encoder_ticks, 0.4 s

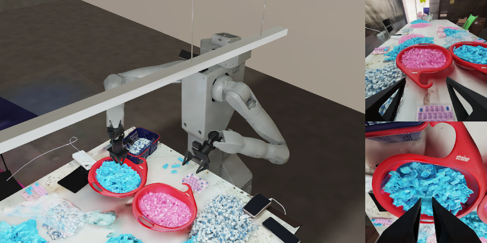R joints -87 -36 93 88 8 44 82, 636 -82 145, 1 0 -100, -12 99 0, 23. L joints -20 39 -1 -147 54 41 -45, 442 254 188, 93 1 -36, 0 -100 -3, 89. Torso joints -431. Base. Head 0 55. Camera 1411 1083 1344, -61 -56 -56, -67 74 0
1057,1644,3104,3045,2141,2551,2985,23,1818,2493,2034,378,2667,2519,1540,89,-431,0,0,2048,2048,2669

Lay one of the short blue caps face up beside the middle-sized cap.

1057,1643,3103,3045,2140,2550,2987,15,1818,2493,2034,378,2667,2519,1540,89,-431,0,0,2048,2048,2669
